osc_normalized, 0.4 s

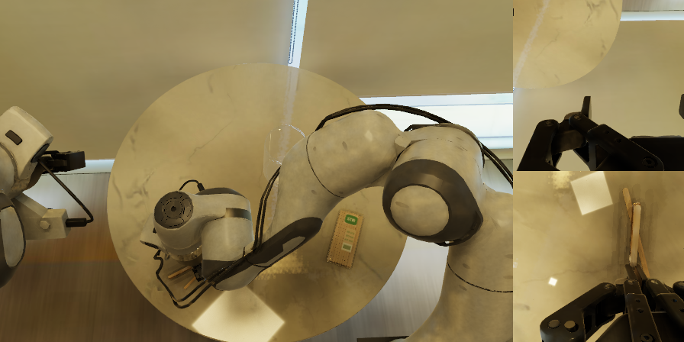R 257 162 32, -3 1 -100, -90 -44 2, 5. L 354 365 411, 52 0 -85, -1 100 0, 87. Camera -10 29 1117, 42 -2 -91, -4 -100 0

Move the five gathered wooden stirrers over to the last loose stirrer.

[-0.008, -0.016, -0.061, -0.005, 0.001, 0.109, 1.00, 0.000, 0.000, 0.000, 0.000, 0.000, 0.000, -1.00]
